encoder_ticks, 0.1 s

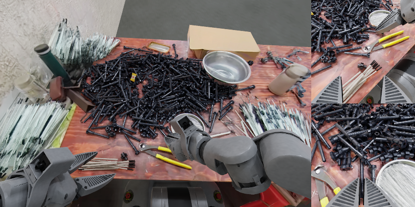R joints -40 -29 -57 -98 83 -60 -38, 580 43 21, 46 33 -82, 58 -81 0, 7. L joints 110 78 -22 -126 -61 55 -22, 458 257 104, 43 -40 -81, -69 -73 0, 82. Camera 355 89 589, 57 1 -82, 0 -100 -1
1591,1722,1400,933,2988,1363,1612,7,3295,2932,1801,611,1351,2678,1801,82

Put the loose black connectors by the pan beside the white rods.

1589,1719,1401,928,2992,1364,1608,0,3295,2932,1801,611,1351,2678,1801,82
